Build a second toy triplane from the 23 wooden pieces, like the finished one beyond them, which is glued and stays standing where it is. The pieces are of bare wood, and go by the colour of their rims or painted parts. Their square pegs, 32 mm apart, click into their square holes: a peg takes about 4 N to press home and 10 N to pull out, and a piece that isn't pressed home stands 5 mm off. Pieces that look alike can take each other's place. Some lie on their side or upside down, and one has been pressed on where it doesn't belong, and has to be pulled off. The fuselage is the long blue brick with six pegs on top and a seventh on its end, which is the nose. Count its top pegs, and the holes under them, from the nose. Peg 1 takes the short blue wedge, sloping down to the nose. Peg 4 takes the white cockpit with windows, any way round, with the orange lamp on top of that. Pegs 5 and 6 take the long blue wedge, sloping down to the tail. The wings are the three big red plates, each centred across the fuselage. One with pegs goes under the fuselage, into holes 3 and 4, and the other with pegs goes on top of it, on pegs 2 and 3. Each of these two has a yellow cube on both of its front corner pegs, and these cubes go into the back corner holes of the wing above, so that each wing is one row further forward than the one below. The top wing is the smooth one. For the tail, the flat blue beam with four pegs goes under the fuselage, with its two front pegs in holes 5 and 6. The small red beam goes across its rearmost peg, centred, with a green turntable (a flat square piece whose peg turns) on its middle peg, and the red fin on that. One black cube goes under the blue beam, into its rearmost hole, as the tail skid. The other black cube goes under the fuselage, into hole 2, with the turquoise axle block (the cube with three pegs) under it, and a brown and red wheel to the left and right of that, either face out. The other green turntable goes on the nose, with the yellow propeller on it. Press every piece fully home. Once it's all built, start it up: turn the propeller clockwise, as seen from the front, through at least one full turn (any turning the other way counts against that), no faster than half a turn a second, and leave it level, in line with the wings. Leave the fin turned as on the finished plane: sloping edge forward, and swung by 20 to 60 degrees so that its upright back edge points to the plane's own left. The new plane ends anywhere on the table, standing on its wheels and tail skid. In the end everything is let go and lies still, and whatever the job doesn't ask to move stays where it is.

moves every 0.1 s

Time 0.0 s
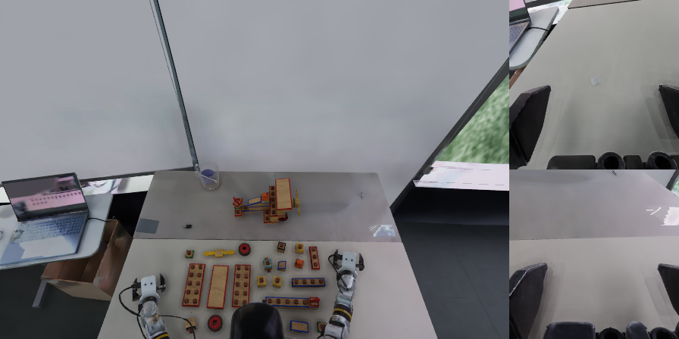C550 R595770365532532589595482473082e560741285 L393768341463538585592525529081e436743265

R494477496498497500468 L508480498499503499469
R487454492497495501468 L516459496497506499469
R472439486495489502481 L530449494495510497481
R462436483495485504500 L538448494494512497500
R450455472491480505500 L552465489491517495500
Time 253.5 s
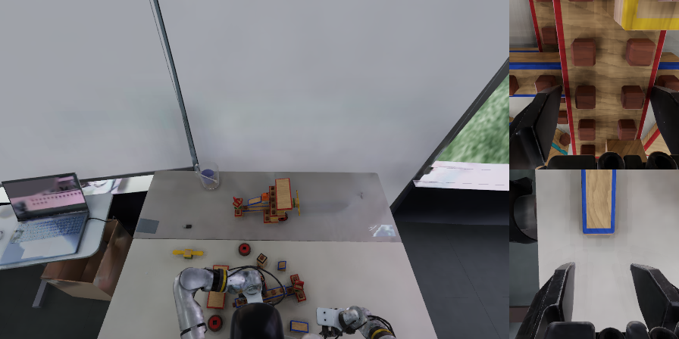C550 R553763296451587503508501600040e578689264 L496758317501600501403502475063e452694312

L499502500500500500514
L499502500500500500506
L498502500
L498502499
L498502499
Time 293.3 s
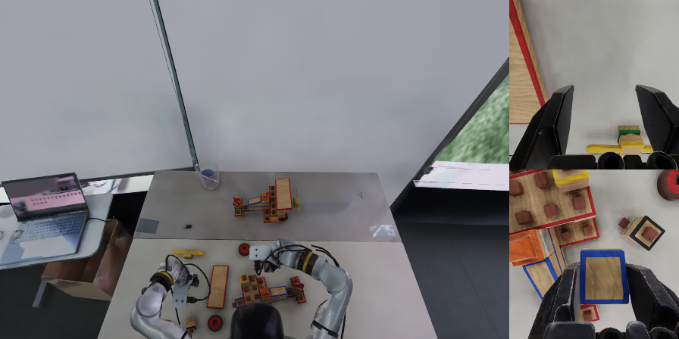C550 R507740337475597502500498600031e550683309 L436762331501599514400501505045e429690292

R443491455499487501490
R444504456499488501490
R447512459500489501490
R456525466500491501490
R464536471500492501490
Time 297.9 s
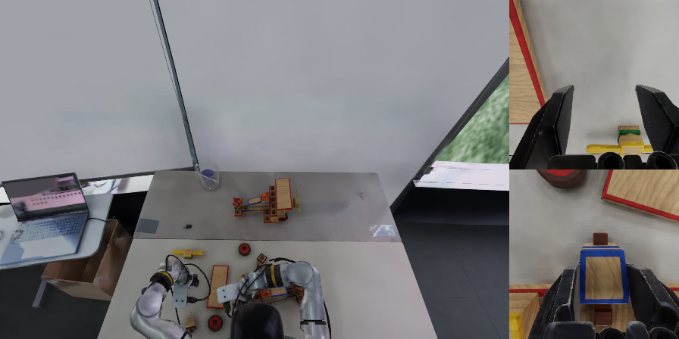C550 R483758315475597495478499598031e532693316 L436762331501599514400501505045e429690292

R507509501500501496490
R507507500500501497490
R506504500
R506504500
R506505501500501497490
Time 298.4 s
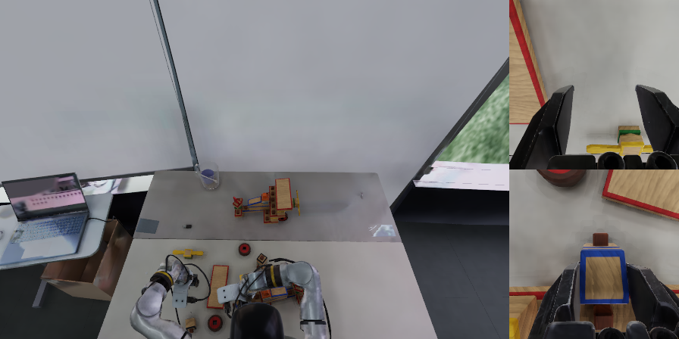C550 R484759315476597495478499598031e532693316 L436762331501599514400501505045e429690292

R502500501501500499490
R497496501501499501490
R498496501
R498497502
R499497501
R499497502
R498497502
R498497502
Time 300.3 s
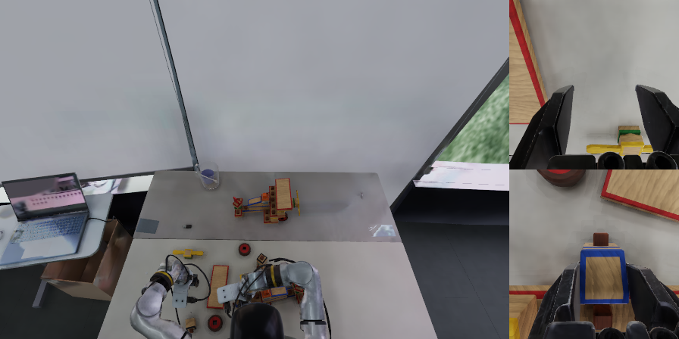C550 R484758315476597496477499597031e532693316 L436762331501599514400501505045e429690292

R500502501500500500515
R500502501500501500513
R502503500
R502503499
R502503498
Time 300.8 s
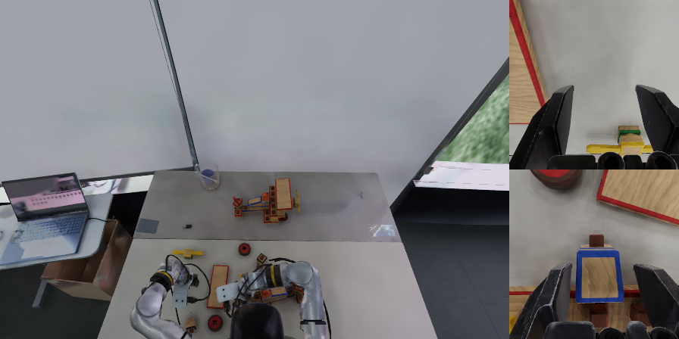C550 R483758316474597497478497597045e532692315 L436762331501599514400501505045e429690292

R502503498
R504492498
R507480499
R514469500499500502500 L525503499500500500534
R519466500498499506500 L550506499500500500534
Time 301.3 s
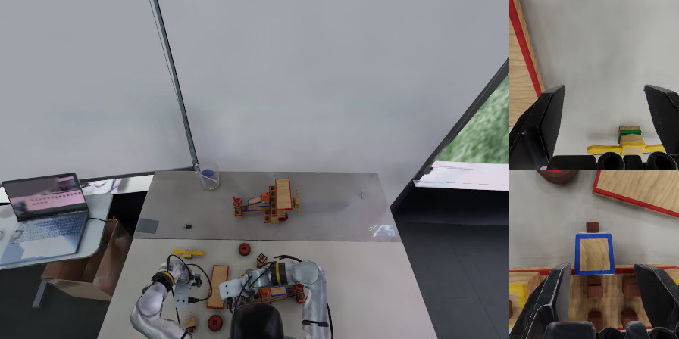C550 R487751317474596497480497598045e538689313 L440763331499599513400499506067e430691294

R532466502497499512500 L571508497500500498521
R539466504497497517500 L574508497
R548473509498498520500 L549504498
R550483506497495521500 L522501498
R552497507497495522500 L503498500
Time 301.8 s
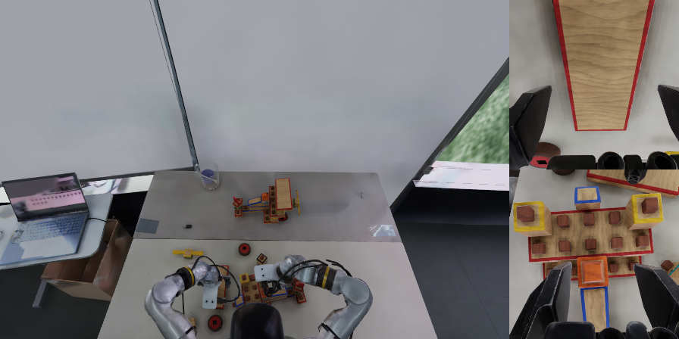C550 R508740322448585492485500599045e565688301 L461765331501599514400500506079e435692301

R553506509498494522500 L502499500
R533506507500495514500 L502499500
R513500504502496506500 L502499500
R500497500501497501500
hold
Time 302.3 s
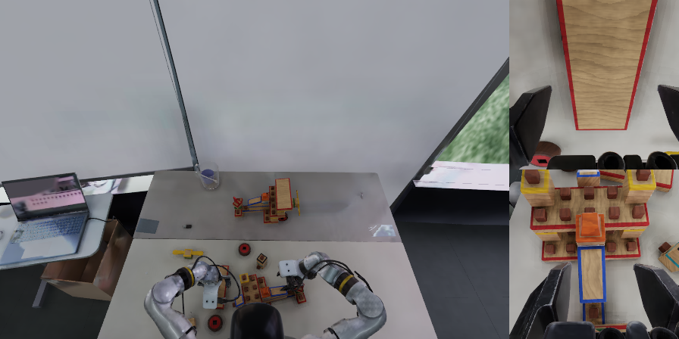C550 R519741325436576488481500598045e573693293 L461765331501599514400501505079e435692301

hold
hold
hold
L501505501
L501510501
L500511503
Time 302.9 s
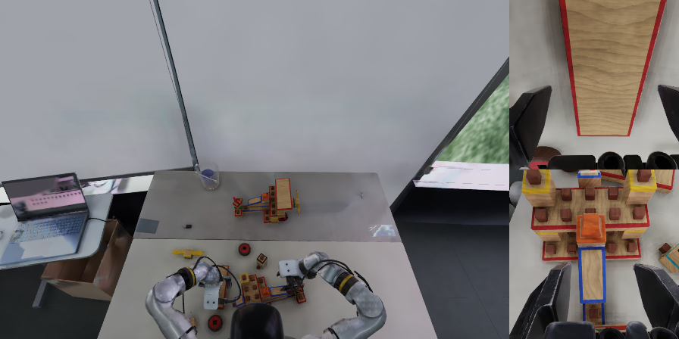C550 R519741325436576488481500598045e573693294 L462767330502599512400501505079e436693302

L499510504
L498509504
L498507503
L498507503
L498508503
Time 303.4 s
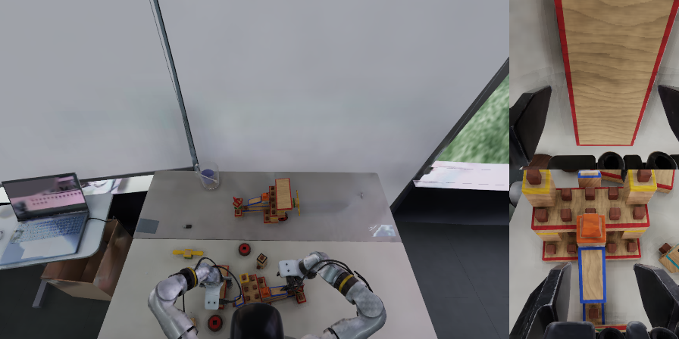C550 R519741325436576488481500598045e573693294 L462771331502599513400501505079e436695303

L498506502
L497503502
L497501501
L497501501500500501460
L497501501500500501460
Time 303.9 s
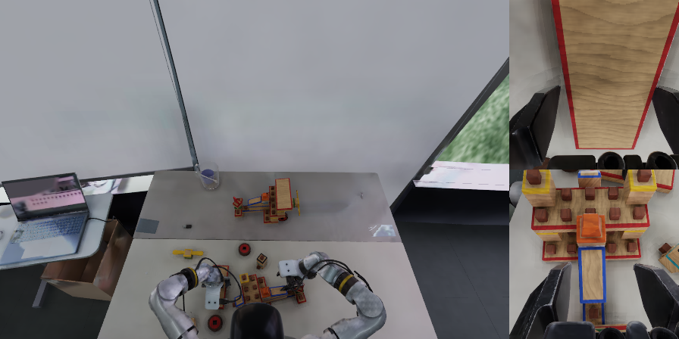C550 R519741325436576488481500598045e573693294 L462771332502599513400501505064e437696303

L498501500500500501460
L498501500500500501460
L498501500500500501460
L499501500500500501460
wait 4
L501487499
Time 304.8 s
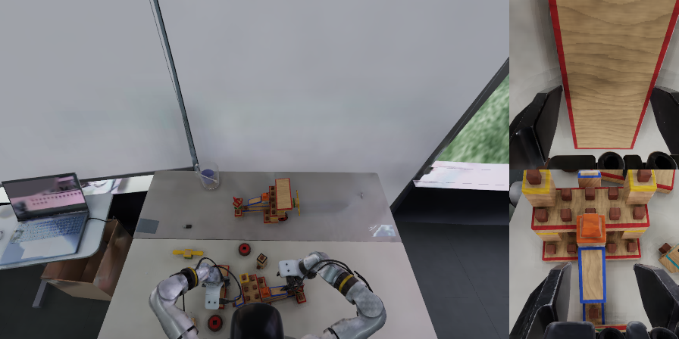C550 R519741325436576488481500598045e573693294 L462771332501599514400500505063e437695303

L503472497500499500490
L510453492499497499490
L518444488499496498490
L524441484498495498490
L526442481498494498490
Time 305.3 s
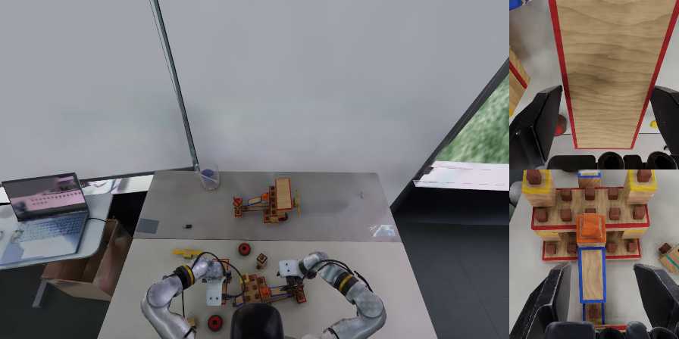C550 R519741325436576488481500598045e573693294 L465753331499599516400499500063e435686299

L536454473497491498490
L544466468498487497490
L549485463498484498490
L549496464499483498490
L532509475499487499490
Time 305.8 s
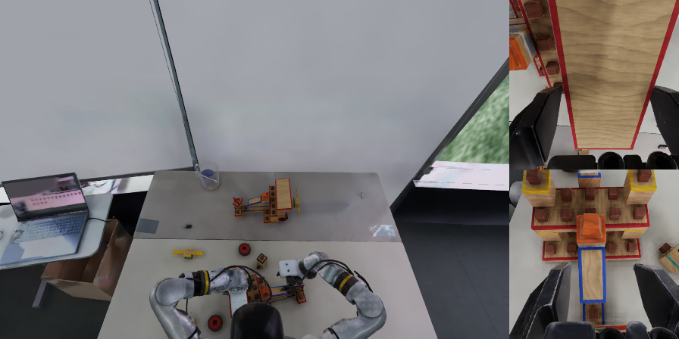C550 R519741325436576488481500598045e573693294 L485740317497599514401499483063e444677300

L516515488500491499490
L505511497500495499490
L502505499
hold
hold
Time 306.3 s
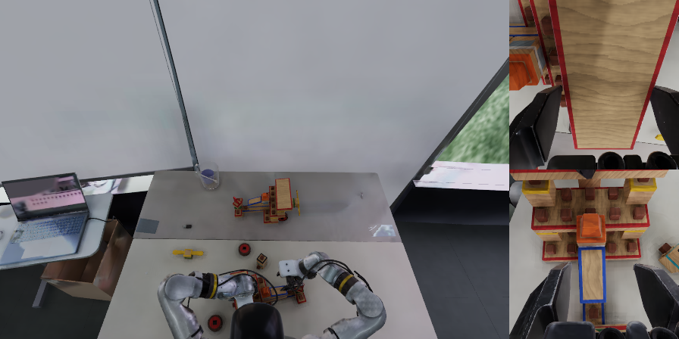C550 R519741325436576488481500598045e573693294 L488744315497599514403500478063e448677303

hold
L500501499
L500502498499498498490
L500501498
L500501498
L500501499
L500502499
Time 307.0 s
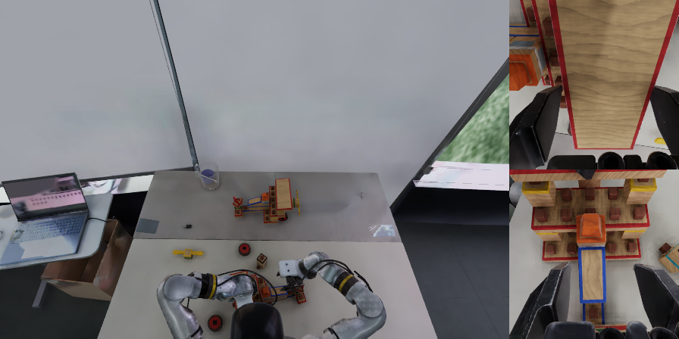C550 R519741325436576488481500598045e573693294 L488744315498599513403501476063e448677302

L500503499
L500503499
L500502499
L500502499
L499502498
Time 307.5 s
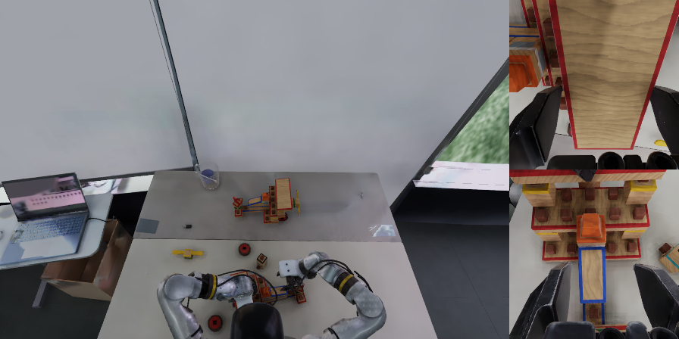C550 R519741325436576488481500598045e573693294 L488745315499599513403502475063e448678303

L499502498
L499502498
L499502498
L499502498
L499502498
L499502498
L499502498
L499502498
L499502498
L499502498
L499502498
L499502498
L499502498
L499502498
L499501499
L500500500500500500490
L500498500
L500497500
L500498499500501501490
L500499500500502501490
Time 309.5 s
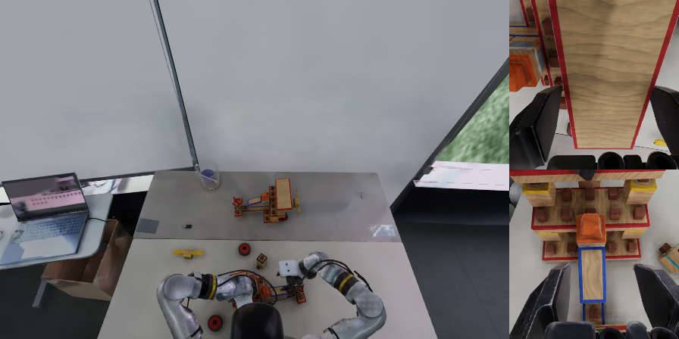C550 R519741325436576488481500598045e573693294 L487745315498599513403502475063e448678303

hold
hold
hold
L501500500
L501501500
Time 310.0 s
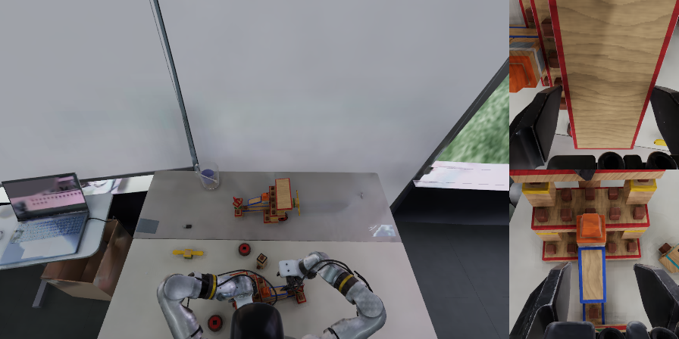C550 R519741325436576488481500598045e573693294 L487745315498599513403501476063e448678303

L501502500
hold
L500502499
L499502499
L499503498499501501490
L499502498
L499502499
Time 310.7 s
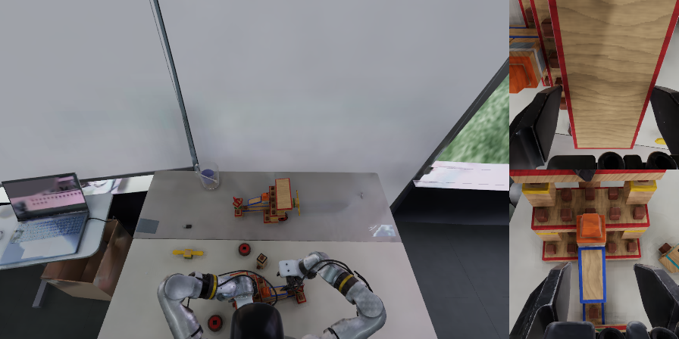C550 R519741325436576488481500598045e573693294 L488745315498599514403501476063e448678303

L499502498
L499502498
L499502498
L499502498
L499502498
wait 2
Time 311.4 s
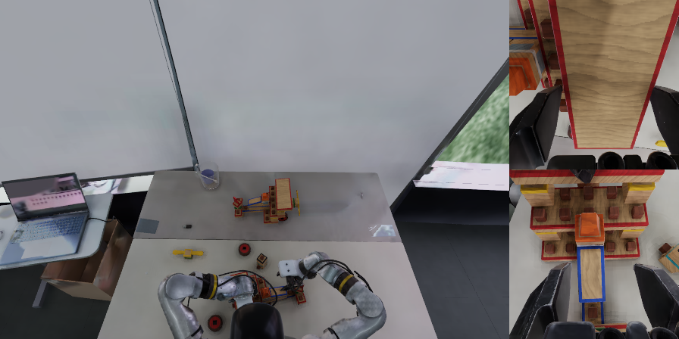C550 R519741325436576488481500598045e573693294 L488745315498599513403501477063e448678303

hold
L499503498499500501490
L498507497
L498510495497500501490
L497511495497500501490
L497510495496500501490
L497507495497500501490
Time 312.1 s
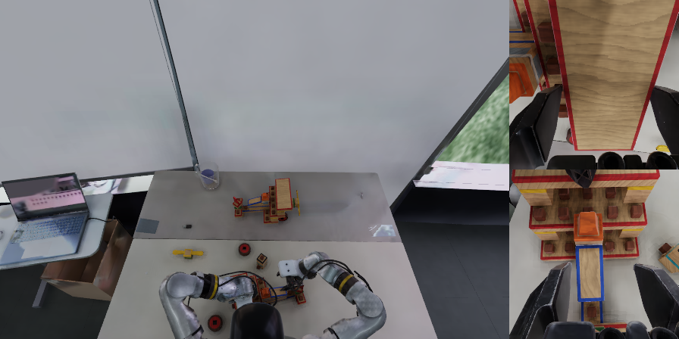C550 R519741325436576488481500598045e573693294 L487747314498599512403500476063e448679304

L497506496
L497506496
L497505496
L499501499499500500490
L501496502501500499490
L501497502
L501497502
L501497502
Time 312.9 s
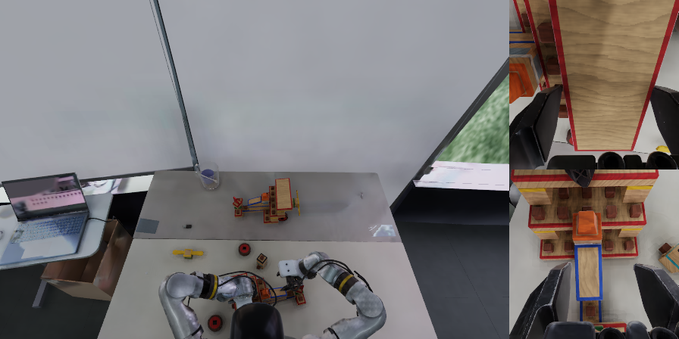C550 R519741325436576487481500598045e573693294 L487747314497599511403500477063e448679304

L501497502
L501498502
L501498503
L501498503
L501498502
L501498502
L501498502
L501499502
L501499502
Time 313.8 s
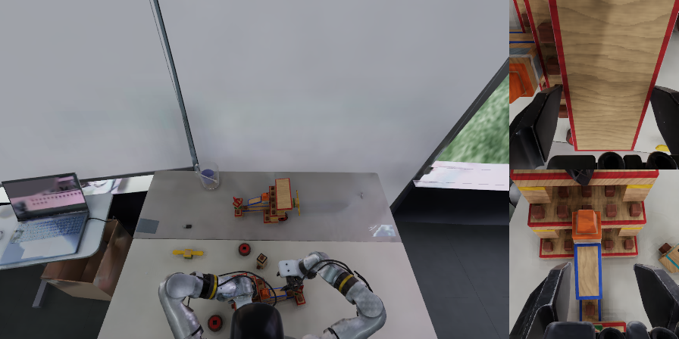C550 R519741325436576487481500598045e573693294 L487747314497599511403500477063e448679304

L501499502
hold
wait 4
L500501500
L499503499
L499502499499500500516
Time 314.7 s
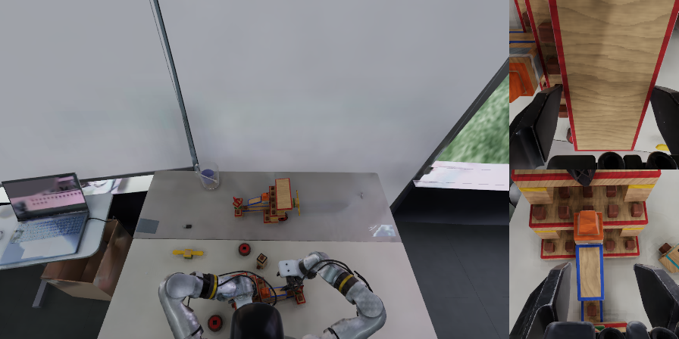C550 R519741325436576488481500598045e573693294 L487747314498599512403500477064e448679304

L499502499499500501516
L498502499499500501513
L497503497
L497503496
L497503496
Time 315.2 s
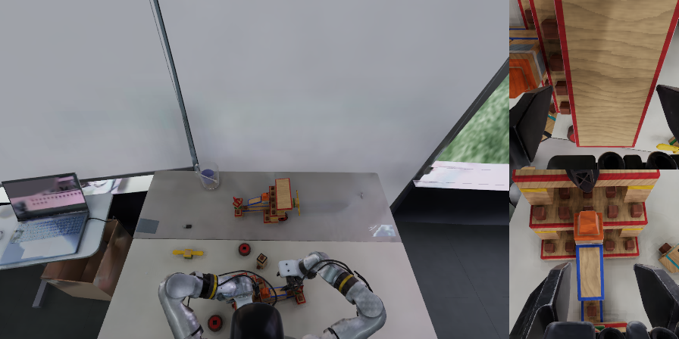C550 R519741325436576487481500598045e573693294 L488747315498599512403501476078e448679303

L498503498
L497491497
L497480496
L477480490496500499500
L457488483492501498500
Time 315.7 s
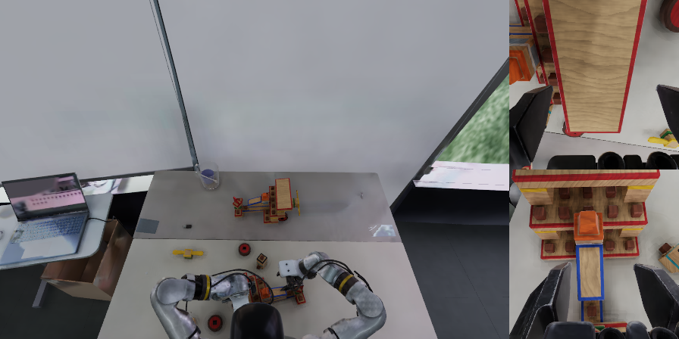C550 R519741325436576487481500598045e573693294 L482741313499599510403502474078e442678298

L442496479490502499472
L438502478490504500472
L439513477489505500483
L440520479490504500500
L447534481491504501500
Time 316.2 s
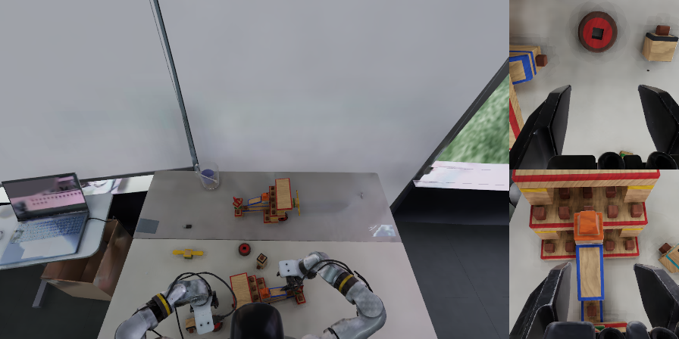C550 R519741325436576487481500598045e573693294 L456745304503600497404502474050e424687278

L453542484492504501500
L460551486492504500500
L463554489494502500500
L476536493496502500500
L488515498
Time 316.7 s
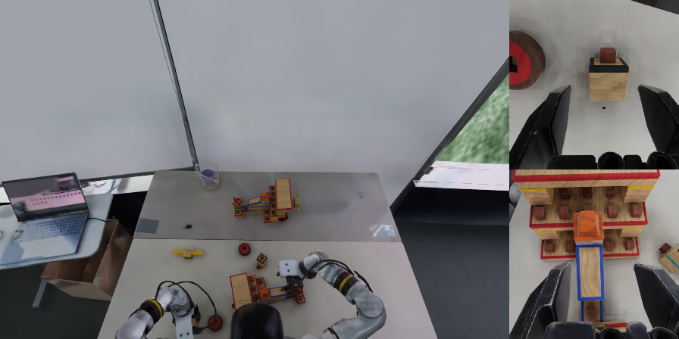C550 R519741325436576487481500598045e573693294 L441764299502599488403500477050e422692276

L499503499
L501501498
L501501498
L502501497
L501501498
L501501498
hold
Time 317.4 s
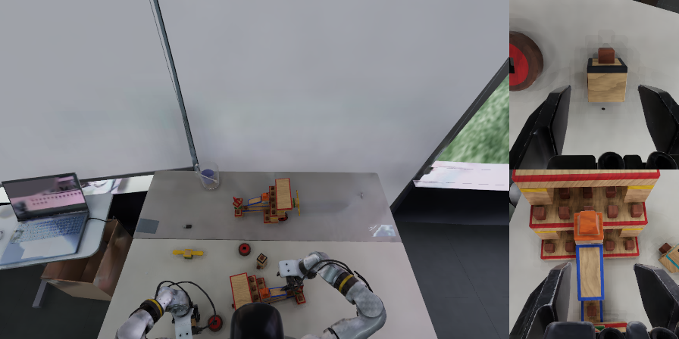C550 R519741325436576487481500598045e573693294 L441764299503599488403500477050e422692277

hold
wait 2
L500506499
L500510498
L500512498
L500510500
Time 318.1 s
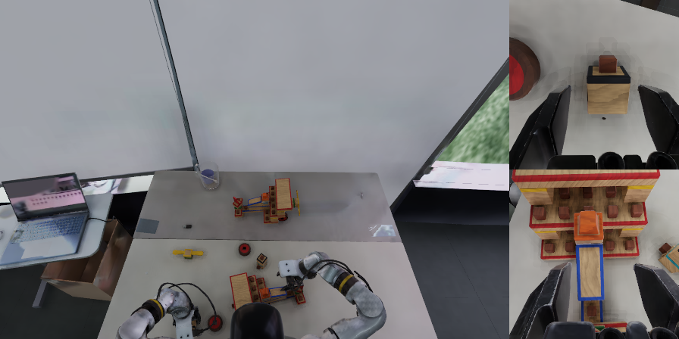C550 R519741325436576487481500598045e573693294 L441767298503599487403500477050e422692278

L500509500501499500500
L500508500
L500508500
L500508500
L500506500
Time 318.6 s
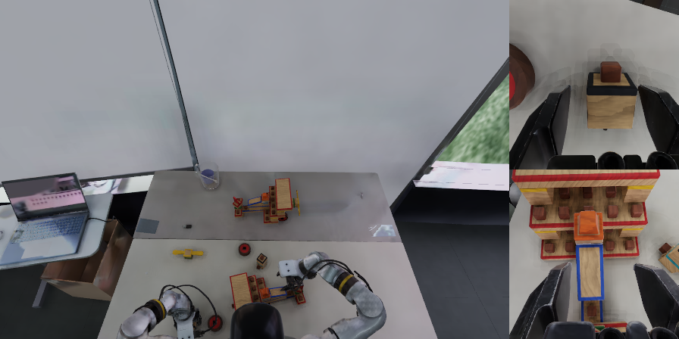C550 R519741325436576487481500598045e573693294 L441771297504599487403501476050e422693279

L499503500
hold
L499500500500500500460
L499500500500500501460
L499500500500500501465
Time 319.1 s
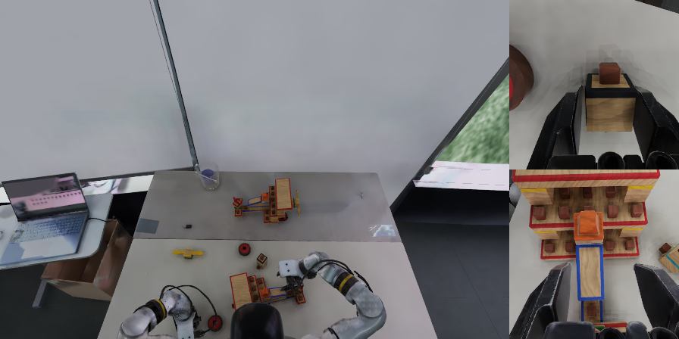C550 R519741325436576487481500598045e573693294 L441771297504599488403501476031e422693279

L499500500500500500469
L500500500500500500469
L500500500500500500469
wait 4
L506484502499498498490
L511467505499495496490
L526450510497490490490
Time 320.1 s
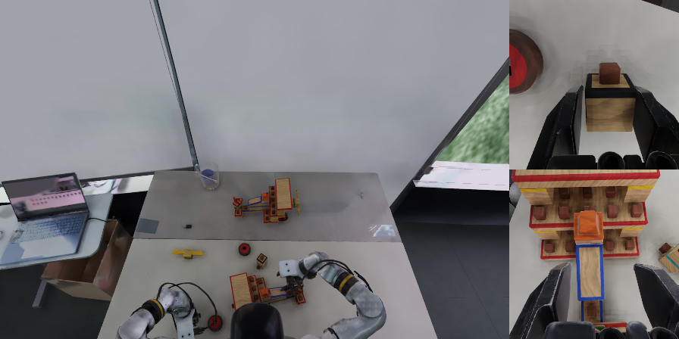C550 R519741325436576488481500598045e573693294 L442765299505599488404502472031e422692277

L536442514495487486490
L542439517494485483490
L544438518494484482490
R497493502510494499500 L551446522493480480490
R494485504520487497500 L557454527493477478490
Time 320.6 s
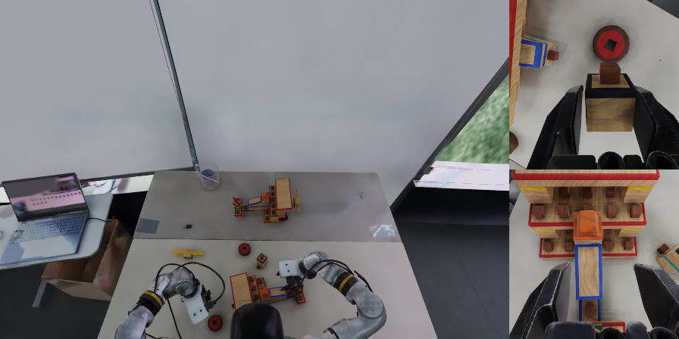C550 R519740325437577490477495597045e573693293 L460741307531594485416519450031e424688279

R492482505527482496500 L561469531492474476490
R491483505528481496500 L563479534493472475490
R492488505528481496500 L564487536493472474490
R491491506528481496500 L563490537493472475490
R491494506529481495500 L563490538493472475490
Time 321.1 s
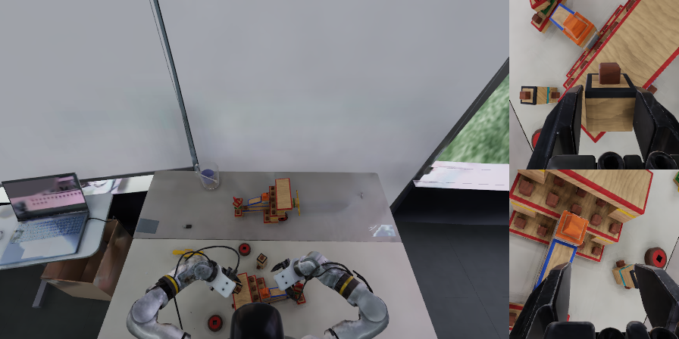C550 R515734327441581505451459577045e574691292 L486736321565576493451535420031e429688291

R491496506529481495500 L563489539494471475490
R491497506529480496500 L554504535495474478490
R491498506528480496500 L546519530496478481490
R492500506528481496500 L527513520499487488490
R492502505528481495500 L513498513502494493490
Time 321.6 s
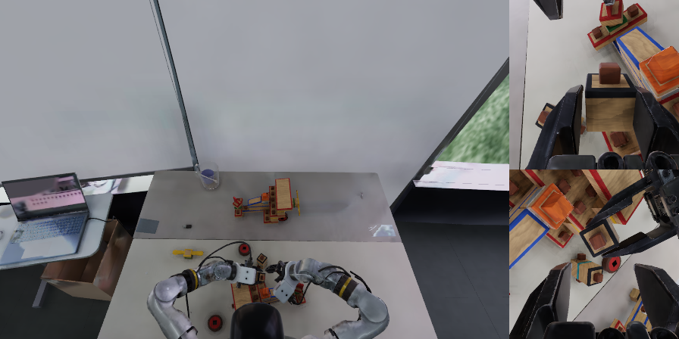C550 R511733330440577523432436537045e574691292 L504744332581558509486535407031e436695302

R492504505528481495500 L504488510504497496490
R492506505528481495500 L504489506503499497490
R491509505528481495500 L504490504502499497490
R490510505528480496500 L504490504502500497490
R494507504518487497500 L504492503502500497490
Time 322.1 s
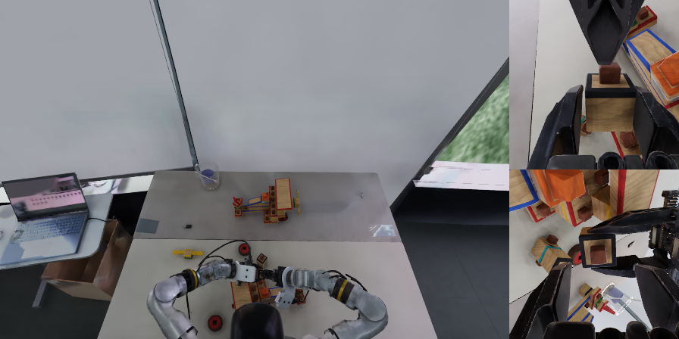C550 R507736332435568535425434489045e574693292 L505742334582556512488537408031e436695302

R498503503509494498500 L503494502
L501497501
hold
hold
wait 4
R495506502
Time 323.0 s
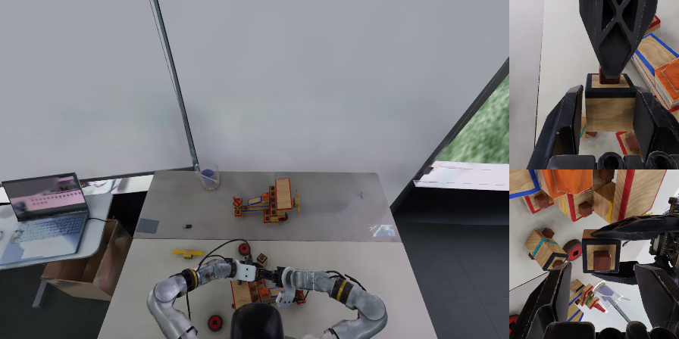C550 R506737332434566536425435483045e573693293 L505741334583555512489538408031e436695302

R491510504
R491511506
R495508507
R497507507
R497506505
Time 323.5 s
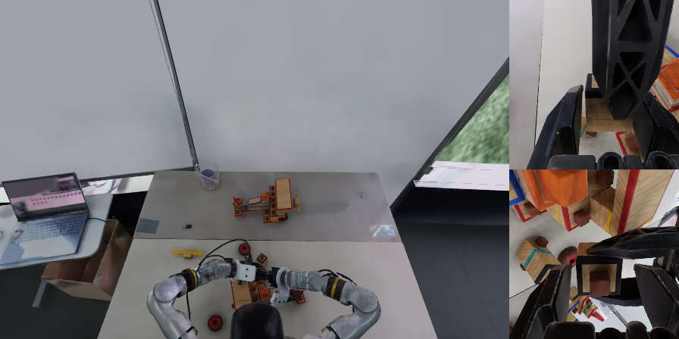C550 R502741333434566535426435483045e571696297 L505741334583555512489538408031e436695302

R497505505
R497505505
R497506505
R498504504
R500502503
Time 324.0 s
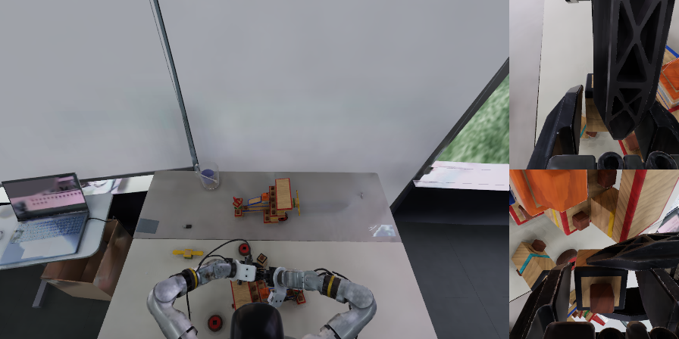C550 R500743334434566535426435483045e570697300 L505741334583555512489538408031e436695302

R501500502
R501500501500500499460
R501500501500500499460
R500499501500500500469
R500499500500500500470
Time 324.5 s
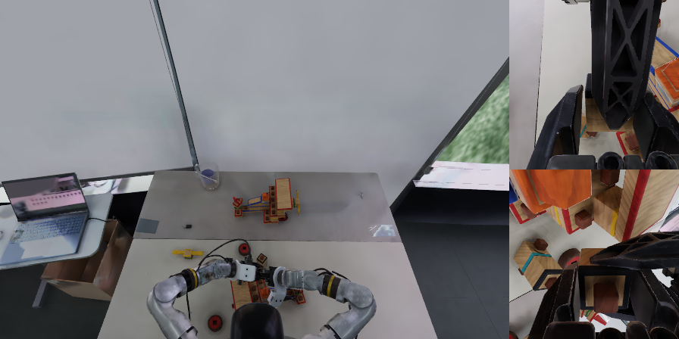C550 R500743335434567536425435483031e570697300 L505741334583555513489538408031e436695302

R500499500500500500470
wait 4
L500500500500500501515
L500501500500500501515
L500501499500500501513
hold
hold
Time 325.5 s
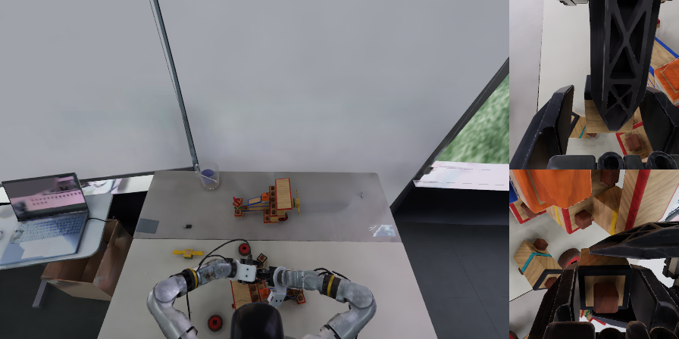C550 R500743335434567535425436483031e570697300 L505741334582555512488538408045e435694302

hold
hold
L489488498500498500500
L478476495
L470460488500495501500
L469452483499493501500
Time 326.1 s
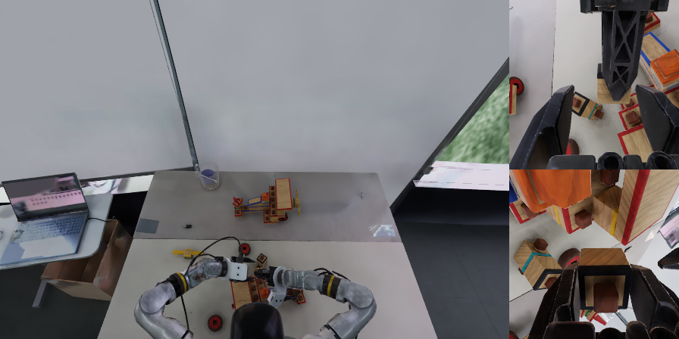C550 R500743335435567536425436483031e570696299 L496730333581556519493541409045e430690293

R524495491494501492490 L467450483497490501500
R548491481489502483490 L465453485495488501500
R562493470483501478490 L463472503491481499500
R563500465480501477490 L460490520487475496500
R565505465479501476490 L461510536485471493500
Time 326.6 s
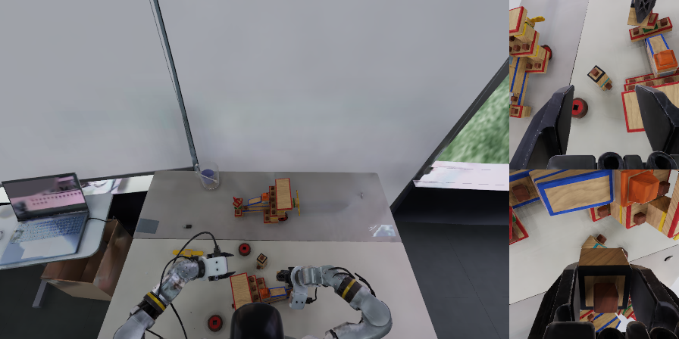C550 R524739329458586528409458495031e575690289 L480714333574556537520534408045e424687277

R566507466479501476490 L462517545486469492500
R564519469480501477490 L465528549486469491500
R561530471481502479490 L466533550487468491500
R551547476485502482490 L476543546489473490500
R545559481488502484490 L486550541492478490500
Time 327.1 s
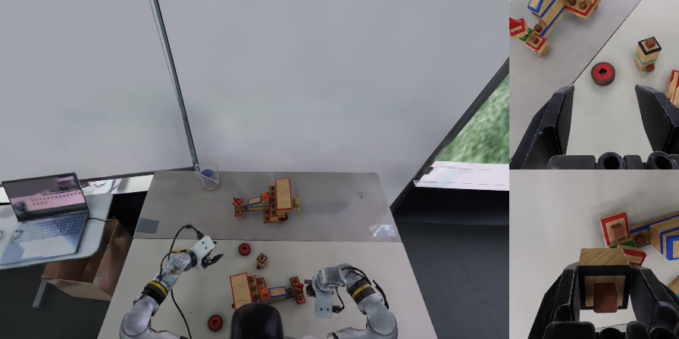C550 R549750319489599506401488505031e576690285 L467730352562557555560512421045e425690285

R533559487492501488490 L497557533496484490500
R526553492495500490490 L502557529499487491500
R517542495497500494490 L508556526500491491500
R512534497498500496490 L506555527501491492500
R508522498 L500531521503493495500
